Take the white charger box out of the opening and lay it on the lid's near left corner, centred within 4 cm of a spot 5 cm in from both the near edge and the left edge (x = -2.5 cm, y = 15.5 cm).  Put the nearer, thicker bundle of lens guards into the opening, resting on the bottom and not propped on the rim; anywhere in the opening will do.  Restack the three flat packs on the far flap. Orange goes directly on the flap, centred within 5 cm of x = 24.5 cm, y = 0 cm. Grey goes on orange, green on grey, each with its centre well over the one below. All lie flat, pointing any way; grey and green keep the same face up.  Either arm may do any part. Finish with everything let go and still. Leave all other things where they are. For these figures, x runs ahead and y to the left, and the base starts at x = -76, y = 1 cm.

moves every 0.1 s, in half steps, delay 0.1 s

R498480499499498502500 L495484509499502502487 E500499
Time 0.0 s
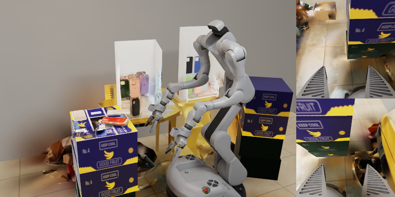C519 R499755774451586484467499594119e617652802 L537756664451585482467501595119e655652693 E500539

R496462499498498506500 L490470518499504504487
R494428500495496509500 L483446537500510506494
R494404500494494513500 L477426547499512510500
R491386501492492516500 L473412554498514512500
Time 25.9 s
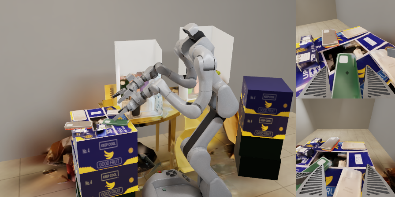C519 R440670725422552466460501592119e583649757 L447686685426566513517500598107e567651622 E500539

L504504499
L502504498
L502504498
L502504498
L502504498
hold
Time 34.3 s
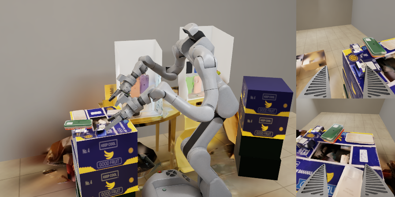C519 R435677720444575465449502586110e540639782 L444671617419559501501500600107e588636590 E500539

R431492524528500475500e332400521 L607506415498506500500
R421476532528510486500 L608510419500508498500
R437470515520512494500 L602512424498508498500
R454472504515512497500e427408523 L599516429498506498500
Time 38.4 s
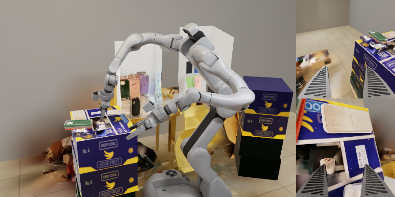C519 R413698715469590531484463591110e478574746 L475670591419558505507501600107e628610583 E500539

R506504499
R506504499
R506502499
hold
hold
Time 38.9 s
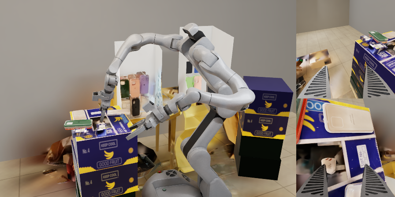C519 R414698714469590531483463591110e478574745 L475670591419558505507501600107e628610583 E500539

hold
R505488495
R508474492
R514446474496502499460
R521428460495502497460
R518450445492502492470
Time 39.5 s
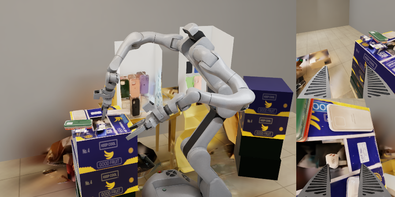C519 R419691710472591530483465592065e477571745 L475670591419558505507501600107e628610583 E500539

R516480438488504487494
R508500453490504490500
R506510473493502492500
R503508484
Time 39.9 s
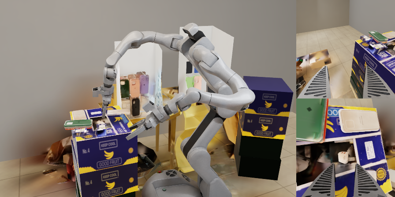C519 R421689700479595524483472595060e478570742 L475670591419558505507501600107e628610583 E500539

R499504494
R499502496
hold
hold
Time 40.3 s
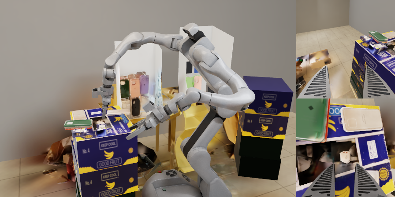C519 R421690699480595524483473595060e478573741 L475670590419558505507501600107e628610583 E500539

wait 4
R495518505
R490538510
R483568521502502502500
R481590531
R486578526502504500500e510574494
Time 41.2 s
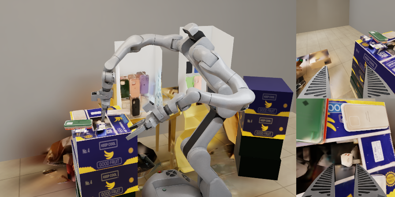C519 R418701701479595523485474595060e478579740 L475670590419558505507501600107e628610583 E500539

R491556521e509562496
R498532518502502500495
R500512510502500500495
R497500503502500500492
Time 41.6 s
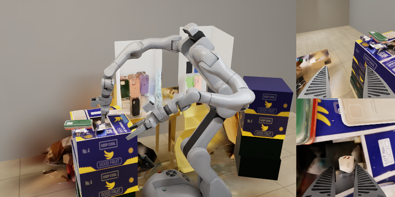C519 R418708703480595523486474595055e479588739 L475670591419558505507501600107e628610583 E500539

R497500503502498500492
R499500504502498500492
R497500503502500502492
R497498503500500502492
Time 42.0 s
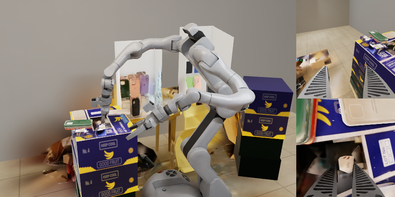C519 R418708703480595524486473595042e479588739 L475670591419558505507501600107e628610583 E500539

R497498505500500500492
R495496503500500500492
R498498500500500500495
R502500498500500500495
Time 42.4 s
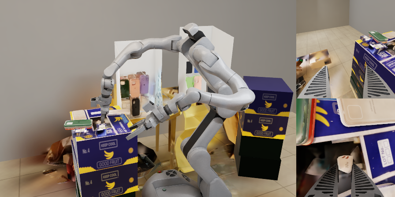C519 R417708704480595524486473595039e479588739 L475670591419558505507501600107e628610583 E500539

R500500500500500500506
hold
hold
hold
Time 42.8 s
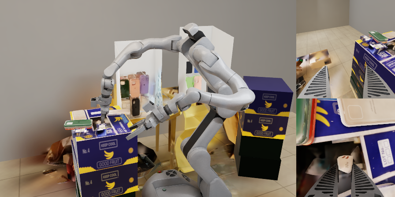C519 R417708704480595524486473595039e479587739 L475670590419558505507501600107e628610583 E500539

hold
R502482500
R502462498
R498422498
R495392497
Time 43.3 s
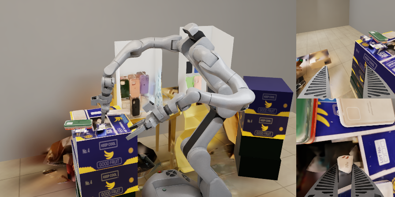C519 R418701704480595524485473595039e478582741 L475670590419558505507501600107e628610583 E500539

R518402473500490502500
R546426451500480502500
R570460432498474502500
R576482427498472502500
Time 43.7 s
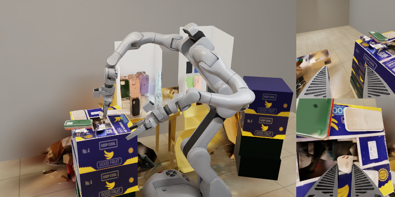C519 R427688696478595522474473593039e478571743 L475670591419558505507501600107e628610583 E500539

R578492425500470502500
R580494423500468500500
R581496422500468500500e506462454
R580496423500468502500e510460445
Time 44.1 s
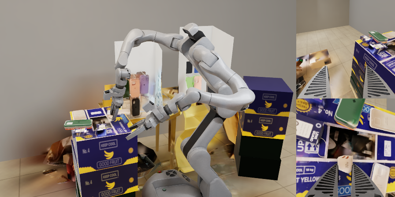C519 R444688681474595516454473585039e478566738 L475670591419558505507501600107e628610583 E500539

R583494422500468502500
R584496424500468502500
R576498427500470502500
R568498435500474502500e519476441
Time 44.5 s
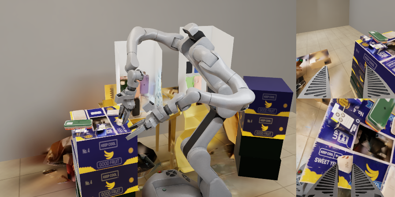C519 R461687666471595510437473573039e480561728 L475670591419558505507501600107e628610583 E500539

R549498453500480502500e519470449
R533496470500486500500
R515498487
R505498495
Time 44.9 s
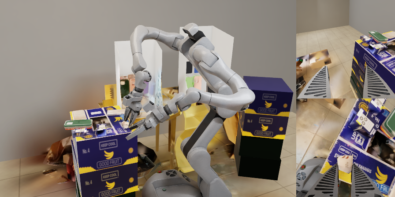C519 R468688660470595506430473566039e482558721 L475670591419558505507501600107e628610583 E500539

R501496496
R503496497
R503496497
R503496497
R502498498
hold
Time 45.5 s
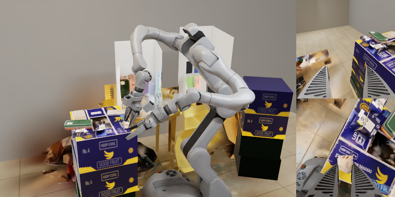C519 R468687659470595506430473566039e482559721 L475670591419558505507501600107e628610583 E500539

hold
R500510500
R500520500
R498526502502502502500
R493526503e505508485
R493518503500500502526e505500489
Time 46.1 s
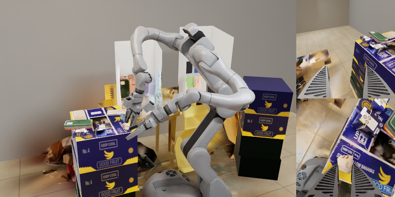C519 R468691659469595507430473566039e483560720 L475670591419558505507501600107e628610583 E500539

R498506502500500500526
R495500503500502502515
R495502503
R495502505
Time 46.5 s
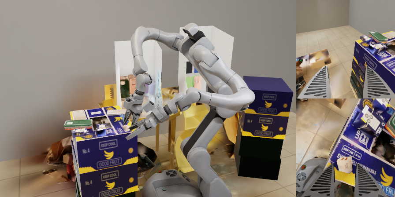C519 R469692658469595506430474567063e483560719 L475670591419558505507501600107e628610583 E500539

R492502507
R495500505
hold
hold
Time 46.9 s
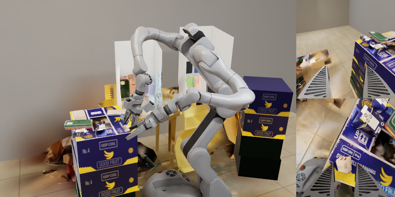C519 R468692659469595506431473567063e483560719 L475670591419558505507501600107e628610583 E500539

hold
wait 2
R503482497500500500540
R506464491500500500540
R498438479496504501537
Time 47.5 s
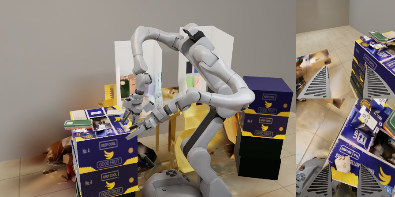C519 R468689659469595507431473567100e483557720 L475670591419558505507501600107e628610583 E500539

R485420474490510506520
R452440475481522512510
R426468473474530515500
R416490480472532514500
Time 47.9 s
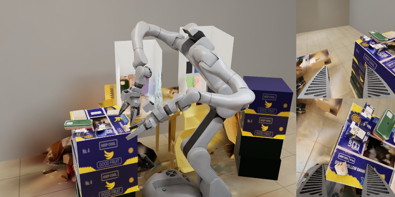C519 R460678654463593501443477579118e483553723 L475670591419558505507501600107e628610583 E500539

R414500479470530516500
R416506480470530516500
R418506480472532514500
R426506482475528513500e487554520
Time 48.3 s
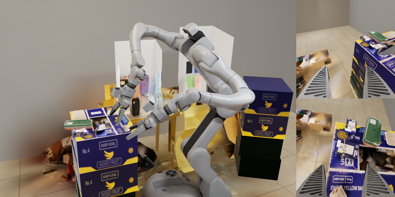C519 R442678651451587492465489593118e481557728 L475670591419558505507501600107e628610583 E500539

R432506481477526513500e488556516
R456508486482520508500
R470506487489512506500
R486502491493504503500
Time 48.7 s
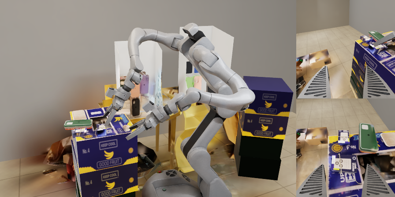C519 R431678649444582490480498598118e479564731 L475670591419558505507501600107e628610583 E500539

R498502491
R501502494
R503502495
R501500494
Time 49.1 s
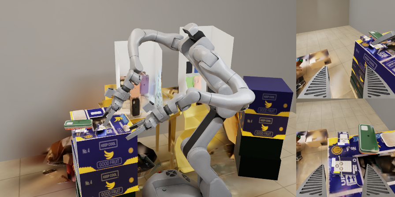C519 R431679648443582489480500598118e479565731 L475670591419558505507501600107e628610583 E500539

R501500494
R501500496
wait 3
R495512497
R489524495
R482546496
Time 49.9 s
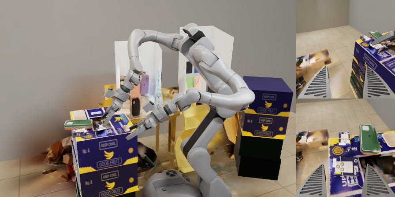C519 R429680647443582488480500598118e479567730 L475670591419558505507501600107e628610583 E500539

R477558495
R482550496
R488536497
R496518501500500500460
